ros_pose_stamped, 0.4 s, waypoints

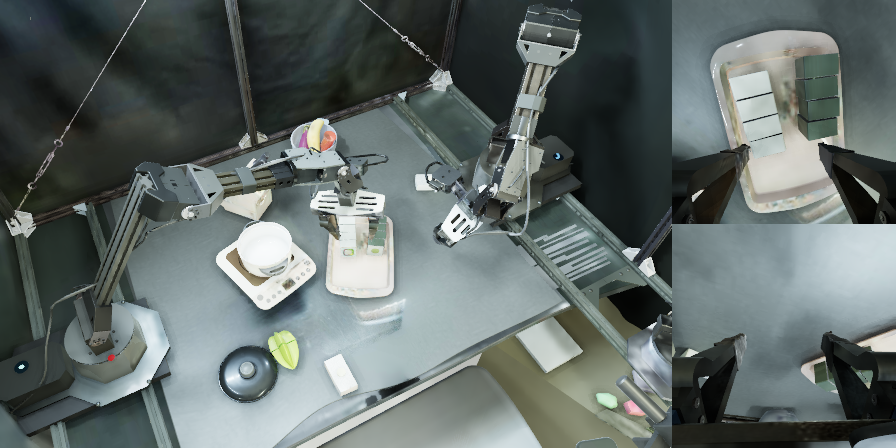R -78 -256 66, 44 12 -89, -31 95 -3, 62. L 4 -68 70, -5 -18 -98, -63 -76 17, 62. Camera -617 302 1005, 55 -29 -78, -46 -89 0
right_pose: {position: {x: -0.0777, y: -0.2563, z: 0.0661}, orientation: {x: -0.158, y: 0.959, z: 0.023, w: 0.233}}
right_gripper: {position: 0.0624}
left_pose: {position: {x: 0.0038, y: -0.0680, z: 0.0697}, orientation: {x: 0.938, y: -0.333, z: 0.009, w: 0.093}}
left_gripper: {position: 0.0617}

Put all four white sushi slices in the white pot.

left_pose: {position: {x: 0.0291, y: -0.0754, z: 0.0694}, orientation: {x: 0.969, y: -0.246, z: 0.002, w: 0.016}}
